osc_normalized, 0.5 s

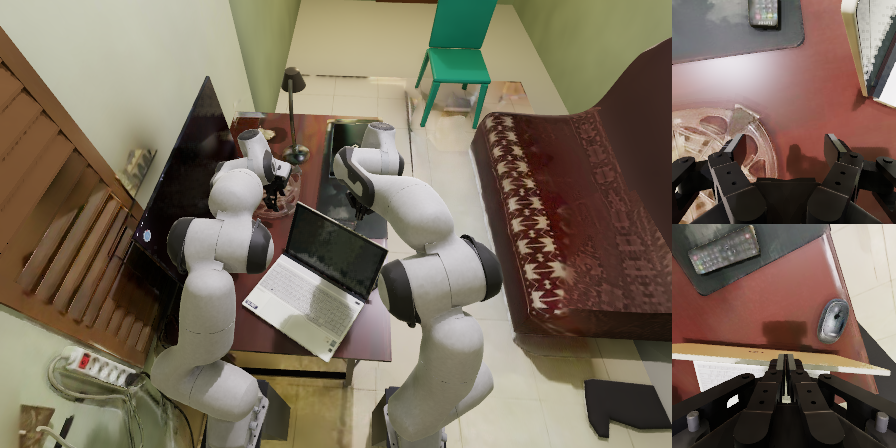R 546 -86 264, -21 13 -97, -44 -90 -3, 2. L 678 220 152, -3 -15 -99, -99 16 0, 70. Camera -135 -46 1211, 56 3 -83, 5 -100 -1

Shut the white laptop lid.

[0.179, 0.155, -0.167, 0.059, 0.138, -0.091, 0.96, 0.000, 0.000, 0.000, 0.000, 0.000, 0.000, -0.64]
